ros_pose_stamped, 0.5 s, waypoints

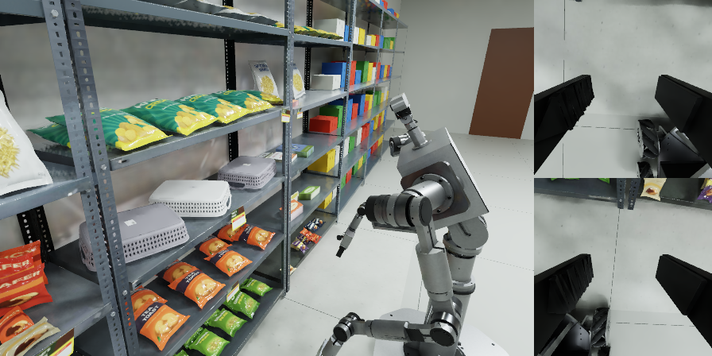R 525 -426 -424, 32 -3 -95, 0 -100 3, 72. L 453 432 -441, 32 -1 -95, -2 -100 0, 72. Base. Head 0 29. Camera 259 1217 615, 38 -86 -34, -91 -41 0
right_pose: {position: {x: 0.5248, y: -0.4263, z: -0.4236}, orientation: {x: 0.986, y: 0.001, z: 0.165, w: 0.014}}
right_gripper: {position: 0.0720}
left_pose: {position: {x: 0.4529, y: 0.4319, z: -0.4410}, orientation: {x: 0.987, y: -0.011, z: 0.161, w: 0.003}}
left_gripper: {position: 0.0720}
base: {forward: 0.0000, left: 0.0000, turn_left: 0.000}
head: {pan: 0.000, tilt: 0.512}

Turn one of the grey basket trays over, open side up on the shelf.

right_pose: {position: {x: 0.5248, y: -0.4263, z: -0.4236}, orientation: {x: 0.986, y: 0.000, z: 0.165, w: 0.014}}
left_pose: {position: {x: 0.4529, y: 0.4320, z: -0.4410}, orientation: {x: 0.987, y: -0.011, z: 0.161, w: 0.003}}
base: {forward: 0.0079, left: -0.0239, turn_left: 0.002}
